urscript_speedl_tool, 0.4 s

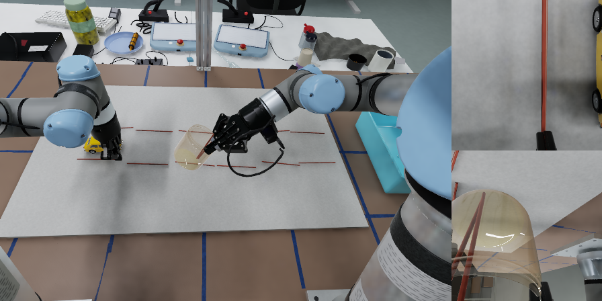R -3 541 426, -78 50 -37, 43 0 -90, 4. L -277 663 478, 1 100 0, -4 0 100, 2. Camera 711, 6 79 62, 100 -7 0

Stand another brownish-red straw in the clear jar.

speedl(in_tool([0.000, 0.000, 0.000, 0.00, 0.00, 0.00]), a=5) # right
rq_move(255) # right
speedl(in_tool([-0.132, 0.008, -0.056, 0.30, -0.40, 0.22]), a=5) # left
rq_move(255) # left
